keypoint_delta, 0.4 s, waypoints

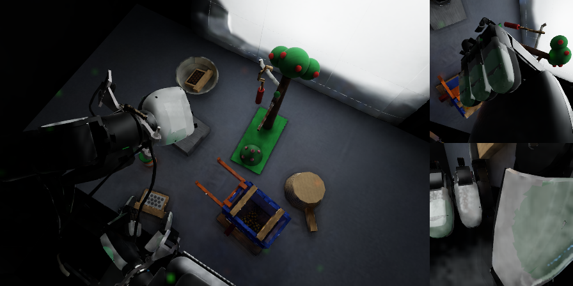R -167 723 107, 31 57 76, 93 0 -38, 82, tips 31 125 74, 32 18 82, 22 75 8, 38 73 -4, 53 71 -16. L -126 529 237, -21 98 -2, 84 19 51, 89, tips 21 -130 81, 22 -16 85, 19 -74 16, 36 -73 4, 52 -73 -8. Camera 740, 0 93 37, 100 0 0

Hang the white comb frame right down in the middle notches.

R533424508512523476473540471t500500500 L500500500505501503495499498t500500500i500499500
